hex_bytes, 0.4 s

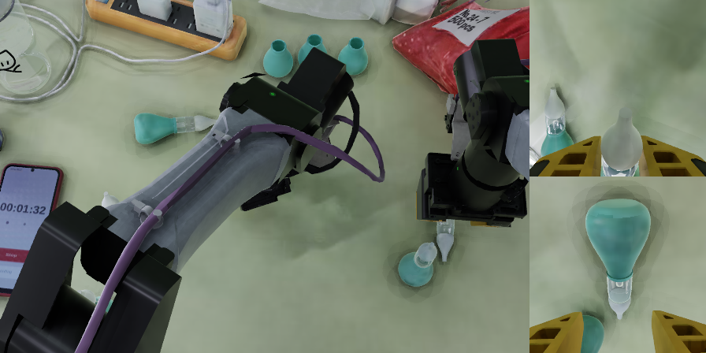R 220 746 271, -2 100 -3, 100 2 -9, 41. L -31 755 336, -26 91 31, 28 38 -88, 19. Camera 801, 0 92 39, 100 0 0

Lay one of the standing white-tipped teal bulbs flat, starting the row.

80080080080080080091C82480781C7FA8157F8D97
